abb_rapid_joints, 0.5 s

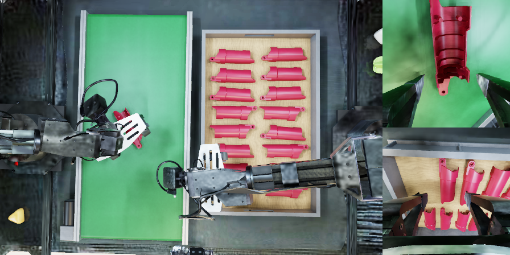R joints 9 26 -10 4 88 7, -83 -61 93, -2 -27 -96, 100 4 -3, 58. L joints -1 -8 45 9 43 -134, 8 170 61, 10 -18 -98, 56 -80 20, 64. Camera 10 -1 885, 3 3 -100, 2 -100 -3
T_ROB_R: MoveAbsJ [8.6,26.1,-9.9,3.7,88.3,6.5], vmax, fine, tool0;
T_ROB_R: g_MoveTo 57.8;
T_ROB_L: MoveAbsJ [-1.0,-7.6,44.9,9.2,42.6,-133.8], vmax, fine, tool0;
T_ROB_L: g_MoveTo 64.1;

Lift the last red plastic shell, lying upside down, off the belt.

T_ROB_R: MoveAbsJ [7.9,14.9,3.3,5.3,65.6,-1.2], vmax, fine, tool0;
T_ROB_R: g_MoveTo 59.2;
T_ROB_L: MoveAbsJ [-0.6,-7.5,45.5,9.4,41.4,-133.7], vmax, fine, tool0;
T_ROB_L: g_MoveTo 64.5;
